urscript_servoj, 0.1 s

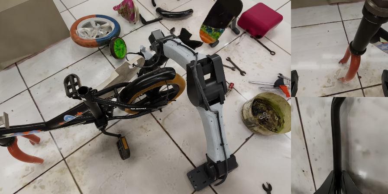R joints -4 140 114 -55 -37 1, 504 -152 19, 15 59 -79, 1 -80 -60, 9. L joints 52 69 76 -52 41 34, 276 389 304, 84 0 -54, 0 -100 0, 98. Camera 112 17 702, 37 -19 -91, -45 -89 0
servoj([-0.0614, 2.4516, 1.9859, -0.9676, -0.6445, 0.0202]) # right
rq_move(232) # right
servoj([0.9003, 1.2104, 1.3225, -0.9160, 0.7186, 0.5928]) # left
rq_move(0) # left

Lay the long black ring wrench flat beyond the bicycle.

servoj([-0.0384, 2.4361, 1.9598, -0.8910, -0.6499, 0.0738]) # right
rq_move(255) # right
